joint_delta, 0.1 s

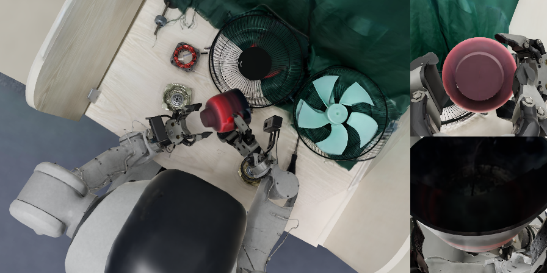R joints -97 -89 88 -94 11 3 65, 338 -4 153, 43 90 6, -26 19 -95, 120. L joints 104 -76 -64 -86 92 -13 56, 308 56 181, 69 -60 41, -67 -75 2, 74. Camera 218 6 1387, 4 2 -100, 45 -89 0

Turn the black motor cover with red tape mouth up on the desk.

R509495495506496502494500 L500500500500500500500459
